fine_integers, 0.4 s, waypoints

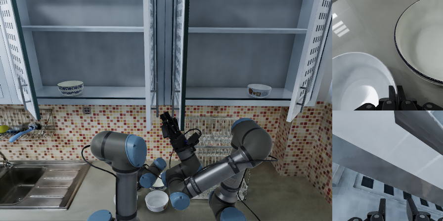R 187 8 652, 28 47 84, 85 -52 0, 31. L 360 209 56, 17 59 -79, 83 -52 -21, 6. Camera -774 10 1057, 93 -1 -37, -1 -100 0
18714,794,65242,-6067,-3469,-20491,3078,35963,20882,5648,-23172,-11729,-5978,559

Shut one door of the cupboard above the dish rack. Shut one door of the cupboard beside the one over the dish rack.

18707,796,65246,-6074,-3465,-20493,3133,35841,20492,7424,-23173,-11721,-5950,3102
